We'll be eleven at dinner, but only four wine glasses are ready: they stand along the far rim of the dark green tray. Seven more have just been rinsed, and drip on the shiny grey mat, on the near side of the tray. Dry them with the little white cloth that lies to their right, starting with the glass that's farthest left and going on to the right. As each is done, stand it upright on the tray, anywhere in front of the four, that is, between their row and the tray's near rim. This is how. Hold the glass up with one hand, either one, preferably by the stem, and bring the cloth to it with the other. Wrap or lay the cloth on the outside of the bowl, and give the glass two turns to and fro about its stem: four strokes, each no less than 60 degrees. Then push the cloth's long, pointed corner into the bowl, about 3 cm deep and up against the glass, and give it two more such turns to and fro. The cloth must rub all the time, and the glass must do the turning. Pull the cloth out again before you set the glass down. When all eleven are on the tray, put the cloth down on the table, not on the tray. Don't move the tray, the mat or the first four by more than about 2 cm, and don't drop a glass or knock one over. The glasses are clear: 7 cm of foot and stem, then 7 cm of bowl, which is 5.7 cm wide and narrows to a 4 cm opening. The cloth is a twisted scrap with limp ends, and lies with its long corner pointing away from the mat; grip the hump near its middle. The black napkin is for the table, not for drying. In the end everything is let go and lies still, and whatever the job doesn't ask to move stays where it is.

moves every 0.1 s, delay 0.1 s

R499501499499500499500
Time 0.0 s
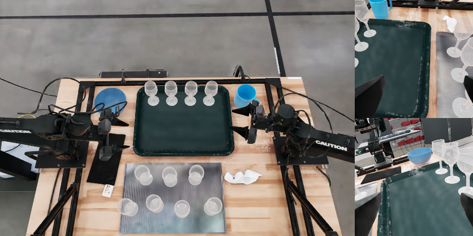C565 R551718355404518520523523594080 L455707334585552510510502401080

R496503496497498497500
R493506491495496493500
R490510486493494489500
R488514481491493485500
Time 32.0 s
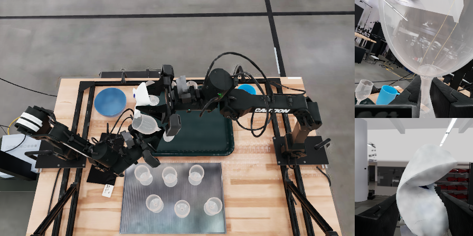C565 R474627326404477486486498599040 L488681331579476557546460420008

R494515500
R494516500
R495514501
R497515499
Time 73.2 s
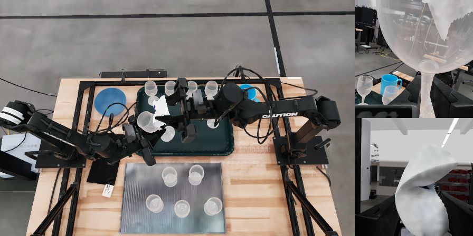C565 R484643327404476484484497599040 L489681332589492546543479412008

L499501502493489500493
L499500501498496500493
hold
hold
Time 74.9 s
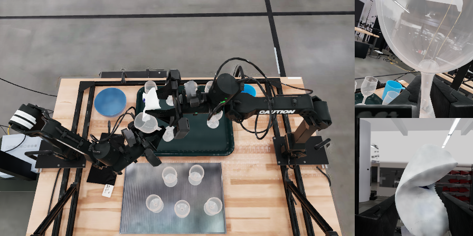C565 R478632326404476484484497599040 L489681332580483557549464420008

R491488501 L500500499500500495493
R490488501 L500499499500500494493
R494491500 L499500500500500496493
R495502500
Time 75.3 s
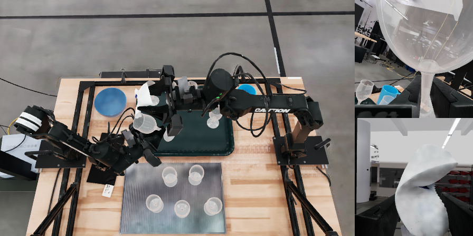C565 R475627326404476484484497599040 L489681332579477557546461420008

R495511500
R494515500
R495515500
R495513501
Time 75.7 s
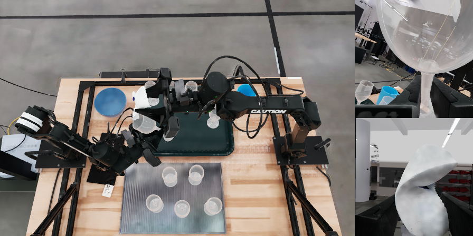C565 R473631326404476484484497599040 L488681332579476557546461420008

R496514501
R498516501
R500514500
R500512501
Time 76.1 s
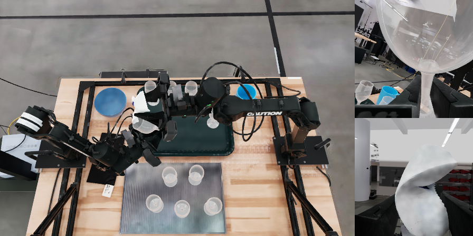C565 R471637326404476484484497599040 L488681332579476557546461420008

R500510501
R500509501
R500508500
R500507500
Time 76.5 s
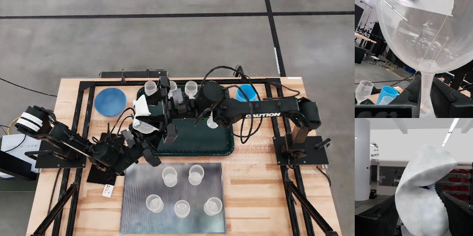C565 R471642326404476484484497599040 L488681332579476557546461420008

R500505500
R498505500
R497504500
R497504499
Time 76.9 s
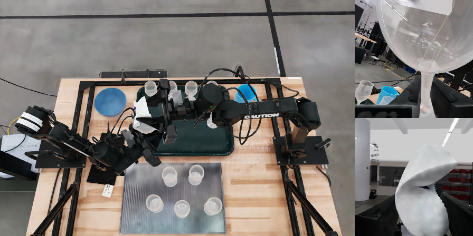C565 R471644326404476484484497599040 L488681332579476557546461420008

R497505500
R497504501
R497504501
R498502500
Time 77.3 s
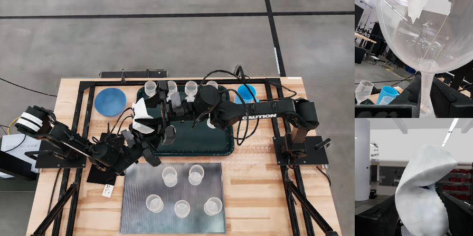C565 R470645326404476484484497599040 L488681332579476557546461420008

L501500499506506500493
L501499499512512500493
L501499498515515500493
L501498497515515499493
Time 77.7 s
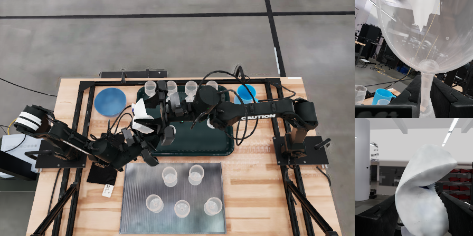C565 R470646326404476484484497599040 L489681332583473549539467414008

L500498497515515499493
L500499497515516500493
L500499497515516500493
L500499497514515499493
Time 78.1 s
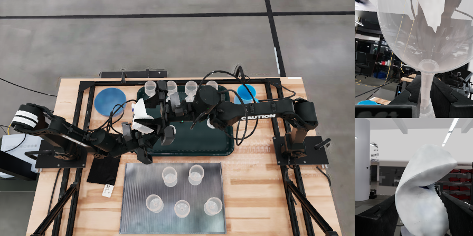C565 R470646326404476484484497599040 L489681331591465520517487402008

L500499496514516499493
L500499497515516500493
L500500497516516500493
L500499497515515500493
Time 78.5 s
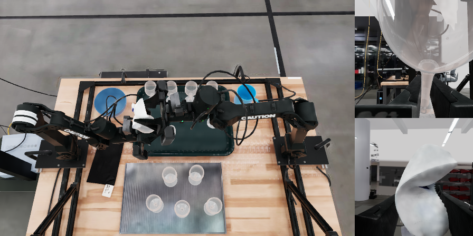C565 R470646326404476484484497599040 L490681330593464492494507400008

L500500496515515500493
L500500496515516500493
L500501497515516500493
L499500498515515500493
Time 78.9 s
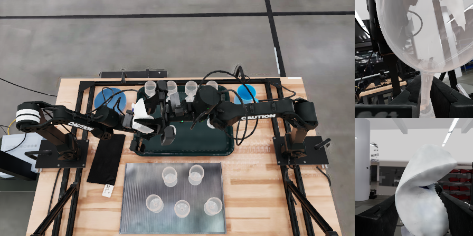C565 R470646326404476484484497599040 L490680329589467469476524406008

L499501498515515500493
L499500497515516499493
L500499500503503500493
L500499501491491500493
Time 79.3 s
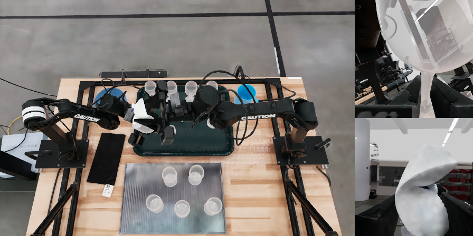C565 R470646326404476484484497599040 L489680327579476444456541420008

L501499503485484500493
L501499503485484500493
L501500503485484500493
L500499503485485500493
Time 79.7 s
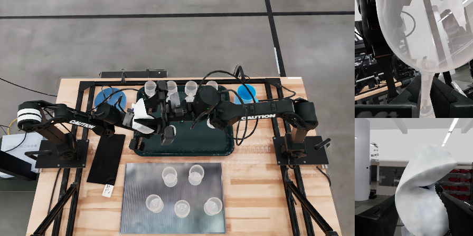C565 R470646326404476484484497599040 L490680328588468465473527407008

L500499503485485500493
L500500504485484500493
L500500503485484500493
L499499503485485500493
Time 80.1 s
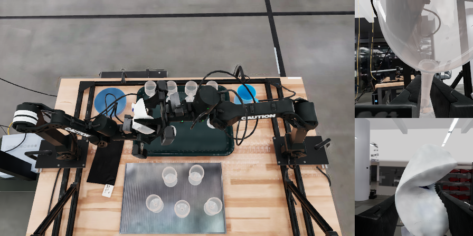C565 R470646326404476484484497599040 L490681329593464492494508400008

L499499504485484500493
L499500504485484500493
L500500503485484500493
L500500503485485500493
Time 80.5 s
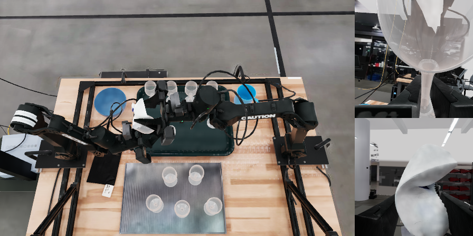C565 R470646326404476484484497599040 L489681330591465520517488402008

L499500504485485500493
L499501503485485500493
L499501503485484500493
L499500502485484500493
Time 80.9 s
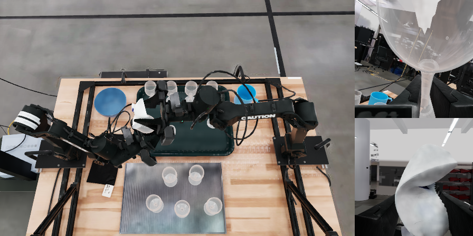C565 R470646326404476484484497599040 L489681332585470542534471411008

L499500501491490501493
L500500500497497500493
hold
hold
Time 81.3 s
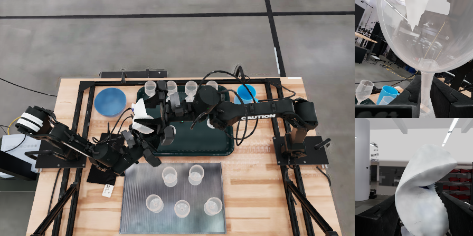C565 R470646326404476484484497599040 L488681332578477558546460421008

hold
hold
L500500499506506500493
L501500499512512500493
L501499498515515500493
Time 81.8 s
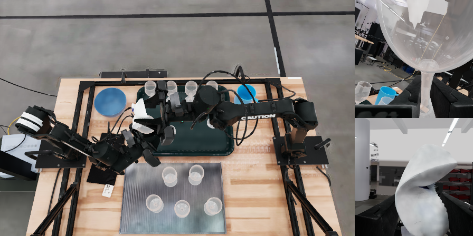C565 R470646326404476484484497599040 L489681332581474552542464417008

L501498497515516500493
L500498497515516500493
L500499497515516499493
L500499497515515499493
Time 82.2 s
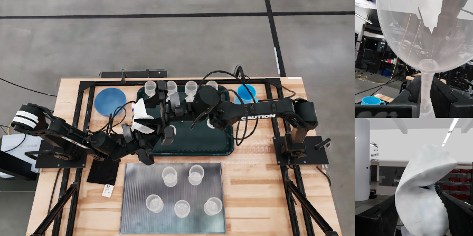C565 R470646326404476484484497599040 L489681331590466527522483404008

L500498497515515499493
L500499497515515500493
L500500497514515500493
L500500497514516500493
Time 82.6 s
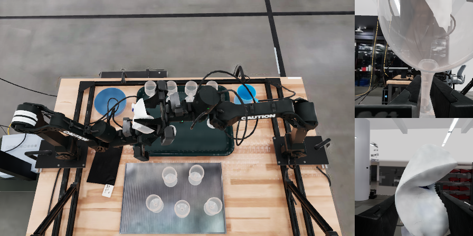C565 R470646326404476484484497599040 L490680330593463500500502400008

L499499497515516500493
L499499497515516500493
L500500497515515500493
L500500497515515499493
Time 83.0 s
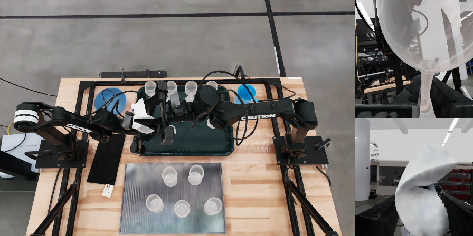C565 R470646326404476484484497599040 L490680329590467472478521405008

L500500497515516499493
L499500497515516500493
L499500498515515500493
L500500501503503500493
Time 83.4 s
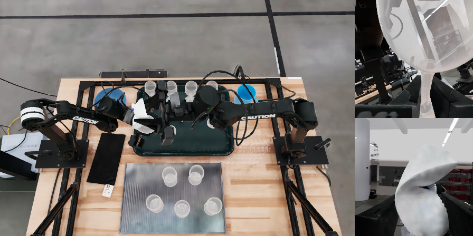C565 R470646326404476484484497599040 L490680327582473450461537416008

L501499502491491500493
L501499502485484500493
L500499503485484500493
L500498503485485499493
